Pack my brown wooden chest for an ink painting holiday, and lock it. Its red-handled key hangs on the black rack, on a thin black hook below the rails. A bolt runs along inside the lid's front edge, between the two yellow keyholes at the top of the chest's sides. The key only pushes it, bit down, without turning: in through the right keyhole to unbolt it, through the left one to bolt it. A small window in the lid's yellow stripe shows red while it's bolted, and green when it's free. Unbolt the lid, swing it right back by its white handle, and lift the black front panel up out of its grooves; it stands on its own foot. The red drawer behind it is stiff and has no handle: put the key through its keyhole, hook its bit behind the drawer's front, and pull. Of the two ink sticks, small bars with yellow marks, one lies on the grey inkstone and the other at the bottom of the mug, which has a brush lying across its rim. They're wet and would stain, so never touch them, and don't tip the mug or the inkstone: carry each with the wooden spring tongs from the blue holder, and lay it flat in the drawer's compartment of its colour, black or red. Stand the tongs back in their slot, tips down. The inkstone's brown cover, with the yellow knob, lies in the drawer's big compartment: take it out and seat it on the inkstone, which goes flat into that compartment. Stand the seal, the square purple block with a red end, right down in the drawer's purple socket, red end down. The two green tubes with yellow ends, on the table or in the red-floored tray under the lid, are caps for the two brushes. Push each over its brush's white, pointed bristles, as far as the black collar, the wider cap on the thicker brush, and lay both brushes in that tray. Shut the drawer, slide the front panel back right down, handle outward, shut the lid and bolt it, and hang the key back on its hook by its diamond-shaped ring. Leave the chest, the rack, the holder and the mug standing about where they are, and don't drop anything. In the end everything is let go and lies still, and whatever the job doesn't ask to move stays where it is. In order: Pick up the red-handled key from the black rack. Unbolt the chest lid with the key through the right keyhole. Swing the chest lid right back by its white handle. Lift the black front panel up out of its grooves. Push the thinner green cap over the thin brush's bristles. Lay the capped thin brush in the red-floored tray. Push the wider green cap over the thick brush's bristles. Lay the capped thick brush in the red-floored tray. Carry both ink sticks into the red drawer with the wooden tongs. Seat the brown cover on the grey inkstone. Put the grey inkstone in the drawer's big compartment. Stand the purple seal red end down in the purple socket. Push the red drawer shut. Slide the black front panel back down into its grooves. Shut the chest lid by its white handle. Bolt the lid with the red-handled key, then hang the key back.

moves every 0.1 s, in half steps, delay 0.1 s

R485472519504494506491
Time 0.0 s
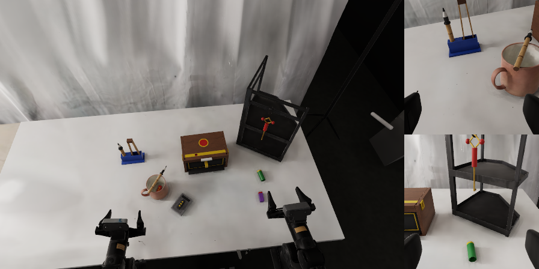C555 R567717335488516598599498512100 L424729325494537593599517500100

R469446538505488512491
R464424558511488517487
R468412568515492521491
R475422577513498521487
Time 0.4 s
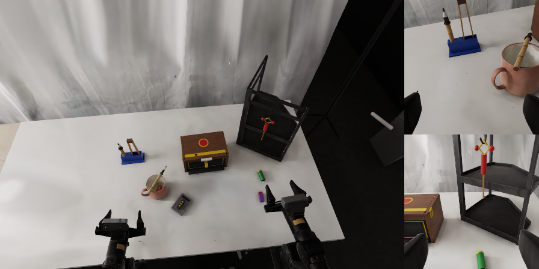C555 R562710343482514597598504518084 L424729325494537593599517500100

R483434581513504519491
R488452561511504513500
R494462566511508509491
R497466574510512507491
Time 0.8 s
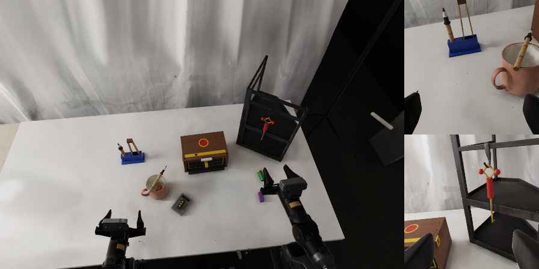C555 R560703354482509598598512517071 L424729325494537593599517500100

R500472562508512505495
R502480566510516503491
R503494574508518501491
R504496564508516499495
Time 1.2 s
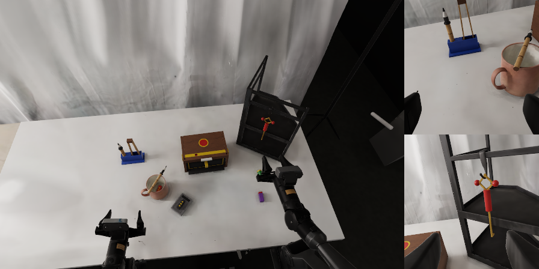C555 R559702365489508599599513510059 L424729325494537593599517500100

R506502563508518497491
R504508558507518492491
R504508556507520492495
R503504540506514494500
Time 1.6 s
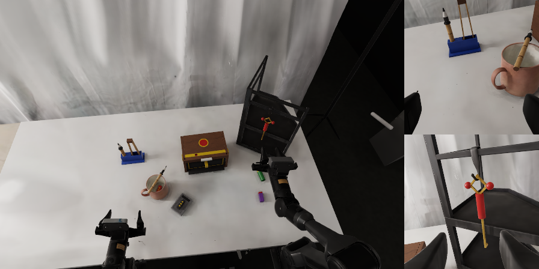C555 R560706375499507600600510500050 L424729325494537593599517500100

R504504530506512494491
R502506526507510492491
R502508526505512492495
R503506522505510492500
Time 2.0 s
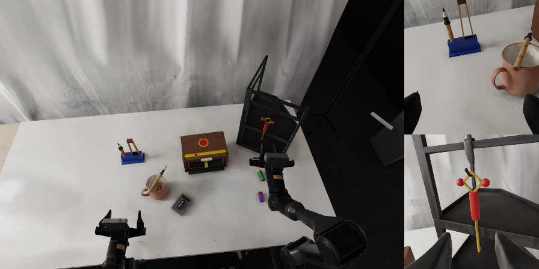C555 R560708379505506600600506495042 L424729325494537593599517500100

R503504520504510494500
R503502518504508494500
R501502518504508494500
R501502516504506494500
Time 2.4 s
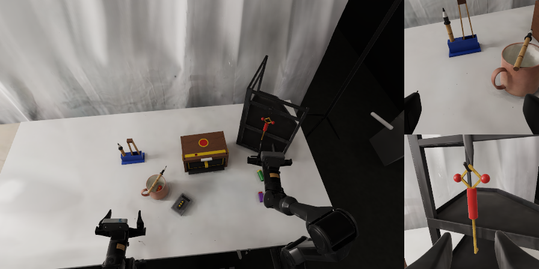C555 R560710381509505599600503491042 L424729325494537593599517500100

R501500514504506494500
R501498510504504496500
R500494506
R500492504
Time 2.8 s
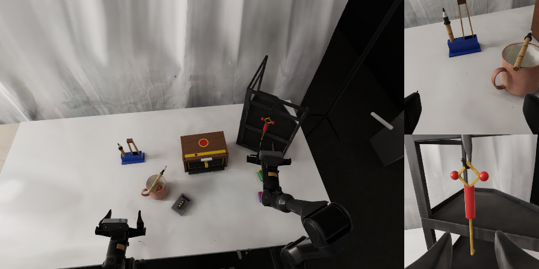C555 R561711383511505599599501489042 L424729325494537593599517500100

R500492504
R500492504
R500494504
hold
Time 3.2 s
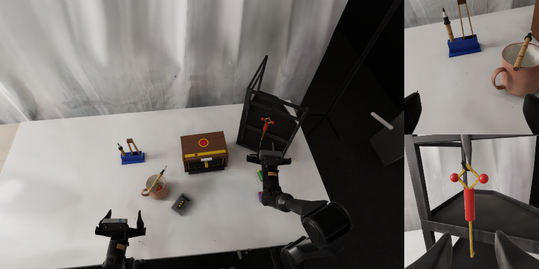C555 R561710383512503599599501488042 L424729325494537593599517500100

hold
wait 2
R502500526
R505502550
R505502542
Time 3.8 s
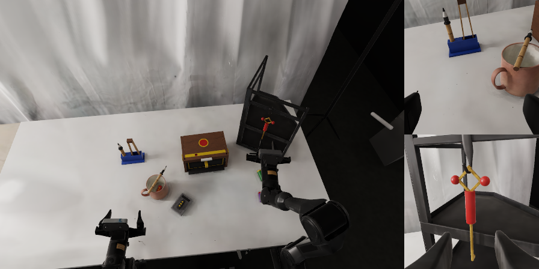C555 R561710387513502599599500487042 L424729325494537593599517500100

R503504544
R503506544
R503506546
R502506530
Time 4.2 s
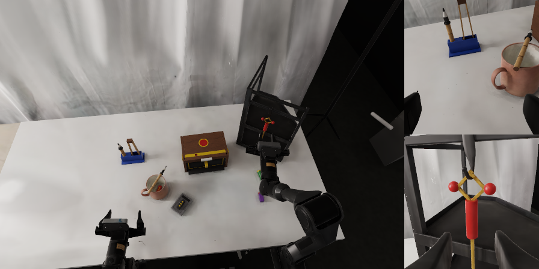C555 R561710394512502599599500488042 L424729325494537593599517500100

R502506524
R504504524
R504504524
R503504522
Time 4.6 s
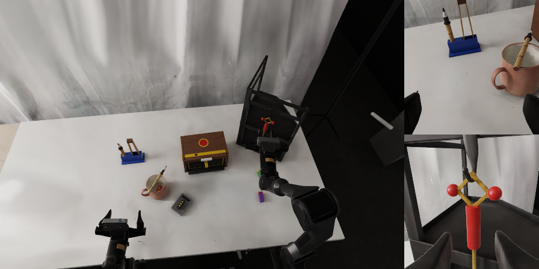C555 R561710398512502599599500488042 L424729325494537593599517500100

R503506520
R503506518
R503506518
R503504514
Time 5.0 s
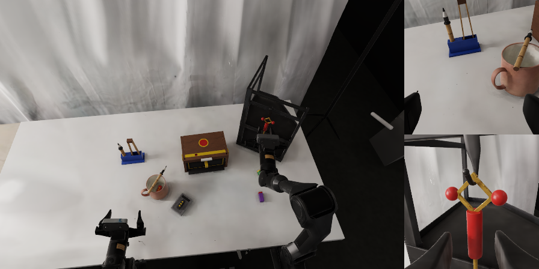C555 R561710401512502599599500488042 L424729325494537593599517500100

R503504510
R504504504
R504504502
R502504502
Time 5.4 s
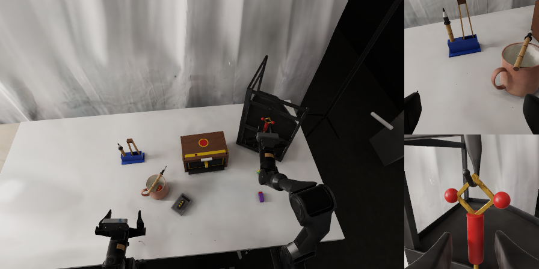C555 R562710402512502599599500488042 L424729325494537593599517500100

R502504502
hold
hold
R500500500500502502460
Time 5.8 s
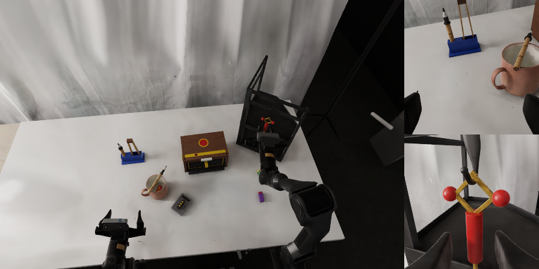C555 R562711402512504599599501488042 L424729325494537593599517500100

R500500500500502502460
R500500500500500500473
R500500498500500500487
R500500498500500500487
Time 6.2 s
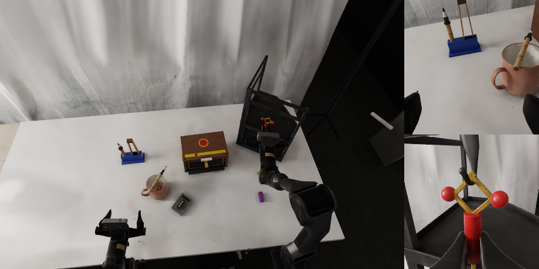C555 R562711402512503599599501488013 L424729325494537593599517500100

R500500498500500500487
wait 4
R500490498 L511482509487504491500
R500480498 L525464518473506482500
R496474494 L536444534465506478492
R493468490 L541436547463504478492
R493472492 L532458536475502484500
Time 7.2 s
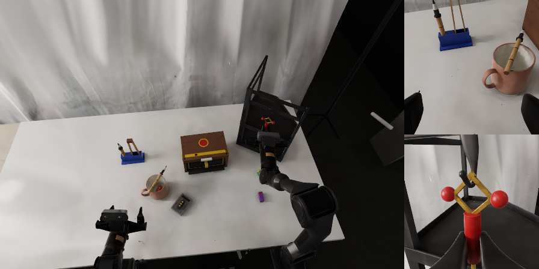C555 R562709402512505599599501488013 L428723329501553585600507494093

R493474488 L533466540479498489495
R489476481 L535468550478494493500
R491478481 L531466552480492495500
R488484473 L534468558484490495500
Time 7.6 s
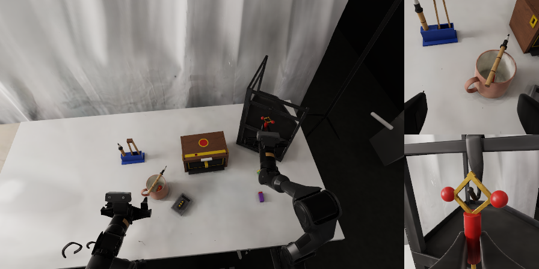C555 R560706399512504599599501488013 L434718336505564577600500494089

R484490467 L542476561484492497500
R484492461 L550478565484492497500
R482492465500500504490 L556480566488492499492
R482490469501498508490 L560486564490490501492
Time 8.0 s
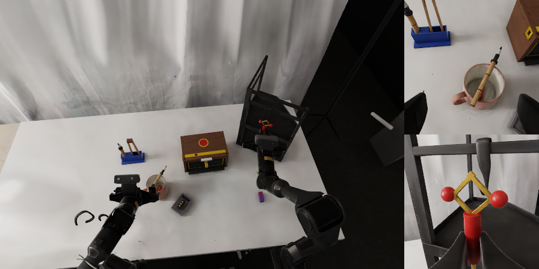C555 R557706394511506599599502489013 L442715346503571571600498498085

R480492471499498510490 L564490564492490501500
R487492479500498506490 L543492545496492502500
R489496491497496514490 L545498541498492502500
R484502501495492520490 L553498544500492502500
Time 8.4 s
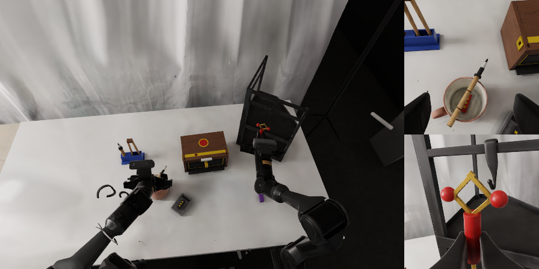C555 R554706391509507599599506490013 L450716354499574567600500502081

R480506505492488526490 L567500550500492502500
R484500505497492520490 L548498537500494502500
R484494507497492520490 L552502533502494502494
R482494507495490522490 L560506536504492502494
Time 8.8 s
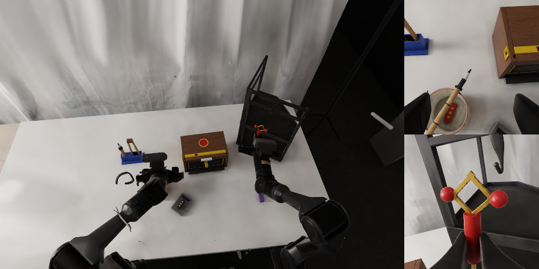C555 R551709391504513599598517494013 L459717361496575566600501505079

R478498507492488526490 L574508541504492502500
R484494505495492520490 L552504529504494502500
R484494505495492520490 L554506526506494502500
R484496503493492522490 L562510526506492502500
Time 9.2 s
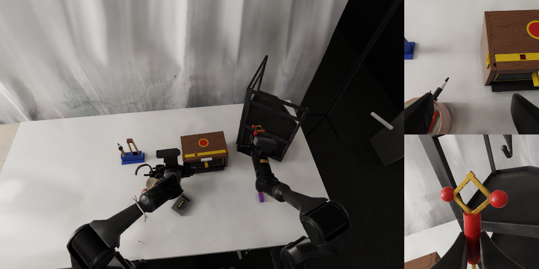C555 R548711392497519598596528497013 L470719366494574567600501507076

R480498503490492525490 L576514529508492501500
R486494503493494520490 L555508522506494500500
R486494503493494520490 L555508518508494501494
R486496501491494521490 L563512516510494501494
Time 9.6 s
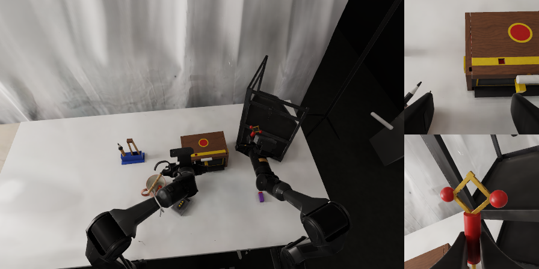C555 R545713392491525596592539498013 L480722369492572568600502510073

R482498501488494525490 L577516517512494501500
R488494501491496517490 L557512514510496501500
R490496499491496517490 L557512510510496499500
R490496497489496519490 L564514508512496497500
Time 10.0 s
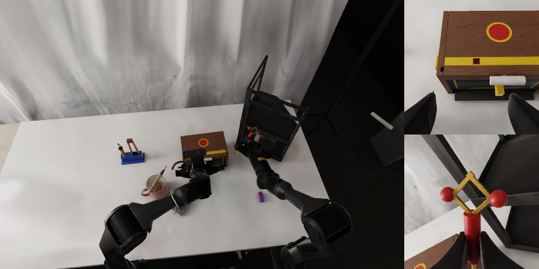C555 R543715391486532594587549497013 L491726371491570571599501511071

R486500497486496523490 L576520507514494497500
R490496499491498517490 L556514504512496499500
R490500495485498521490 L530502504508498499500
R488504493478498525490 L508492505
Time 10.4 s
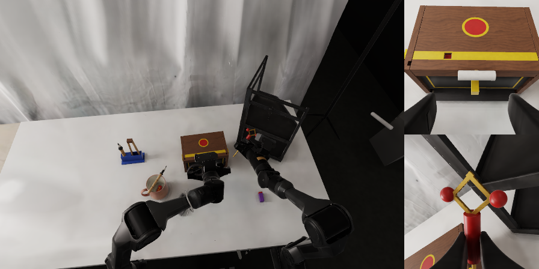C555 R540718390481538590582558493013 L501731371492566574599500511071

R489510487470500530490 L502488506
R489512483468504532490 L500490506
R495514480466506530490 L500490506
R499514478464508528490 L500492504
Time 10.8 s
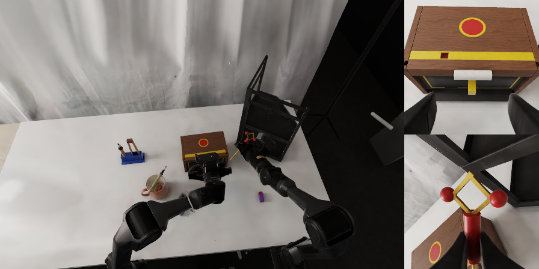C555 R538722387474551582570568480013 L501730371492566575599499511071

R506514476464512526490 L500496502
R508514472464514524490
R514514471463520522490
R520512471463522520490
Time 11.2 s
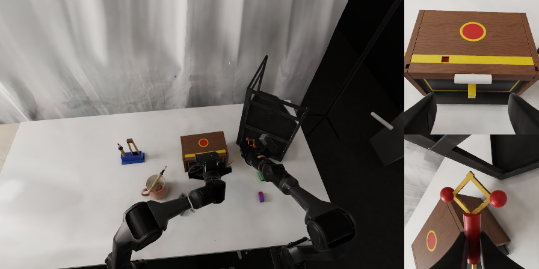C555 R539727382472565571559570459013 L501729371491565576599499512071

R526514474463526516490
R528514476463526514490
R529512484465530510490
R533512490465530508490
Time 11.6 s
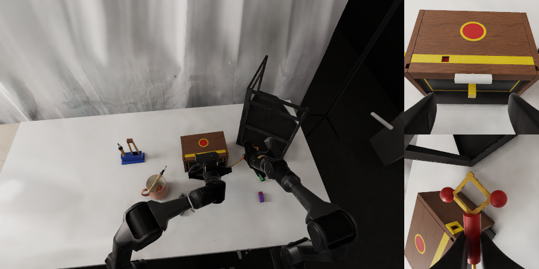C555 R542730377476577559545563437013 L501729371491565575599499512071

R534516502466534506490
R533522510466536504490
R528530536468536502490
R523532554472534500490
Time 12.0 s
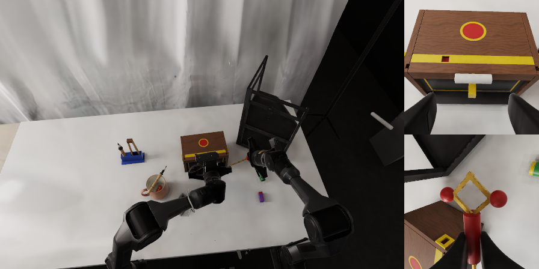C555 R546732379483586548529551419013 L501729371491565575599499512071

R519528551478526499490
R515526543484522499490
R514524537488518497490
R512522535490516497490
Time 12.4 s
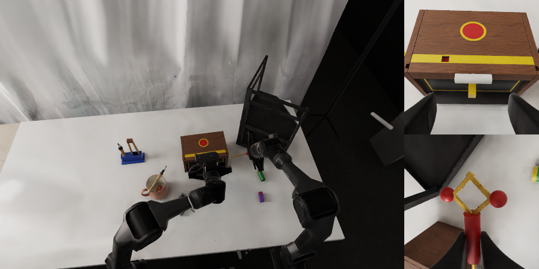C555 R548737387489591541518542411013 L501729371491565575599499512071

R512520529492512497490
R513516523492510497490
R511512519494508498490
R511510517494508498490
